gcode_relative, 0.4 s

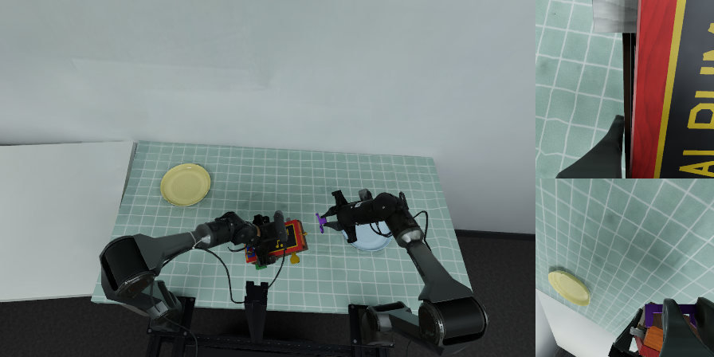R 244 -143 198, 19 50 -84, -85 -35 -40, 16. L 188 12 123, 17 -43 -89, -98 -20 -9, 87. Camera -141 30 1025, 53 1 -85, 6 -100 3

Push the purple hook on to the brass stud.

T1 G91 G1 X-3.7 Y6.6 Z6.5 A0.1 B-0.2 C0.0 S1.1
T2 G91 G1 X-1.3 Y-0.3 Z-1.7 A0.1 B0.1 C0.1 S74.1
